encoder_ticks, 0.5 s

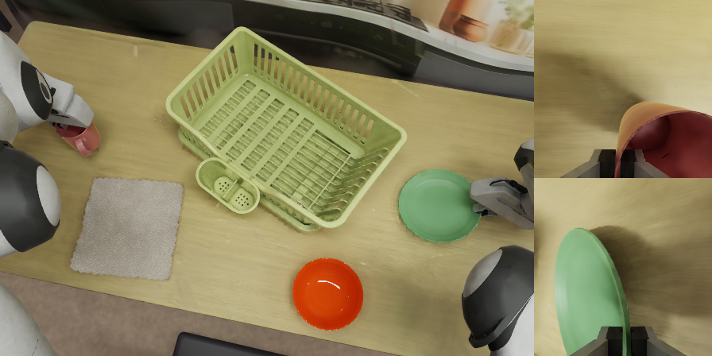R joints -25 41 -4 -100 34 118 -5, 555 -439 58, -4 54 -84, -3 -84 -53, 5. L joints 19 30 11 -111 -13 139 84, 533 531 112, 0 -6 -100, 1 -100 6, 3. Camera 154 -38 1016, 36 8 -93, 22 -98 0
1767,2513,2000,907,2439,3386,1994,5,2267,2391,2179,782,1900,3624,3003,3

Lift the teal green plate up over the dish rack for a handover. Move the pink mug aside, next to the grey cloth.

1688,2408,2049,963,2515,3106,2025,0,2333,2360,2183,657,1889,3719,3100,0
